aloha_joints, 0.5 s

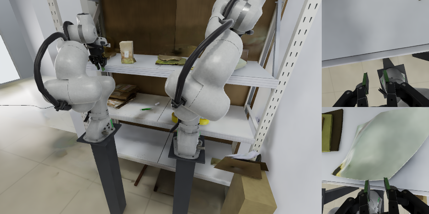R joints -5 -81 -25 -141 -5 90 -19, 184 -445 526, 52 20 -83, 11 -98 -16, 35. L joints 22 -89 -1 -161 -4 89 30, 179 357 407, 29 6 -96, -11 -99 -10, 36. Camera -785 -302 681, 86 19 -47, 22 -98 0
[0.389, -1.558, -0.017, -2.805, -0.072, 1.545, 0.524, 0.41, -0.080, -1.417, -0.435, -2.456, -0.096, 1.565, -0.339, 0.40]

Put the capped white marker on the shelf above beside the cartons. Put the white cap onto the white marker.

[0.324, -1.568, -0.188, -2.792, -0.187, 1.496, 0.442, 0.42, -0.174, -1.500, -0.564, -2.514, -0.122, 1.506, -0.474, 0.41]
